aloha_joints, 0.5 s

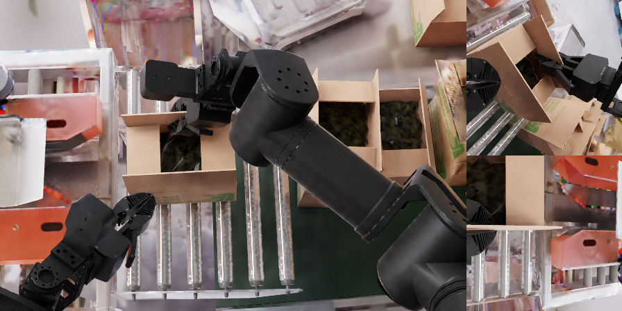R joints -47 -7 53 -68 18 42 67, 512 54 281, 3 47 -88, 100 -6 0, 2. L joints 17 34 -10 -139 15 53 -18, 371 111 334, 57 -54 -62, -69 -73 0, 0. Camera 151 3 1331, 27 -3 -96, -12 -99 0
[0.298, 0.592, -0.183, -2.419, 0.267, 0.929, -0.309, 0.00, -0.821, -0.113, 0.917, -1.192, 0.317, 0.728, 1.170, 0.03]

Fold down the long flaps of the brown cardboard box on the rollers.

[0.064, 0.543, -0.289, -2.190, 0.247, 0.906, -0.351, 0.00, -0.851, -0.136, 0.970, -1.197, 0.237, 0.741, 1.132, 0.00]
